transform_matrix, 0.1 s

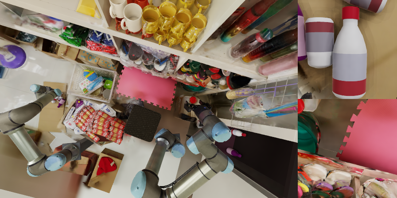R 379 -547 818, 48 0 -88, 4 100 2, 87. L 622 800 88, -1 1 -100, 69 73 0, 87. Camera 372 -226 1601, 6 -5 -100, -8 -100 4
right matrix: -0.875 0.036 0.482 0.379 0.042 0.999 0.002 -0.547 -0.482 0.021 -0.876 0.818; gripper: 0.087
left matrix: -0.728 0.686 -0.011 0.622 0.686 0.728 0.015 0.800 0.018 0.003 -1.000 0.088; gripper: 0.087

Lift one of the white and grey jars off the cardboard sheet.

left matrix: -0.722 0.692 -0.010 0.618 0.692 0.722 0.015 0.800 0.018 0.003 -1.000 0.073; gripper: 0.070
